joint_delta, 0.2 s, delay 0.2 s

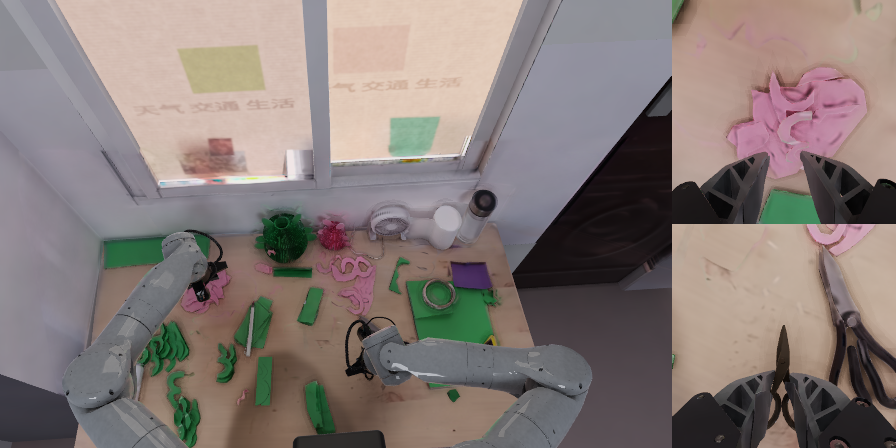R joints -28 -38 3 -131 138 31 -78, 290 -95 63, 20 8 -98, 36 -93 0, 15. L joints 2 -42 16 -68 33 -43 -51, 541 334 60, 20 6 -98, -29 96 0, 25. Camera 20 5 1246, 50 -3 -87, -6 -100 0

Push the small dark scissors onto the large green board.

R528563491521535405510485 L500500500500500500500501
